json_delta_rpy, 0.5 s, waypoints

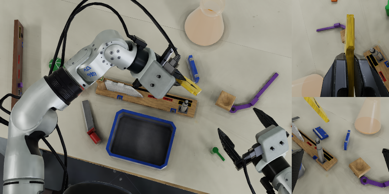R 282 -199 169, 71 64 -30, 66 -75 -3, 83. L 341 -62 183, -2 -78 -63, -77 41 -49, 7. Camera 102 -44 918, 25 6 -97, 22 -98 0

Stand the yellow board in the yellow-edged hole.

{"right": {"position": {"x": 1.4, "y": -11.8, "z": -0.9}, "rotation": {"roll": -2.0, "pitch": -0.6, "yaw": -1.0}, "grip": 1.00}, "left": {"position": {"x": 8.1, "y": -6.2, "z": -86.8}, "rotation": {"roll": 11.2, "pitch": 24.0, "yaw": 24.6}, "grip": 0.00}}
